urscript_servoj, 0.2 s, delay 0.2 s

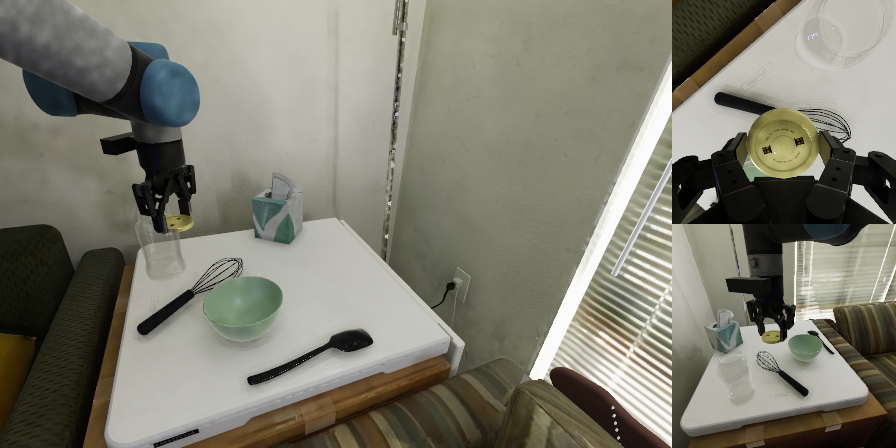R joints -172 -56 87 -121 -90 259, 648 226 197, 0 0 -100, 94 33 0, 62. Camera 323 -347 492, 76 47 -45, 54 -84 5
servoj([-3.0024, -0.9856, 1.5155, -2.1031, -1.5715, 4.5144])
rq_move(68)

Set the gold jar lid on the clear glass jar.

servoj([-2.9346, -0.8901, 1.2927, -1.9717, -1.5745, 4.7377])
rq_move(189)
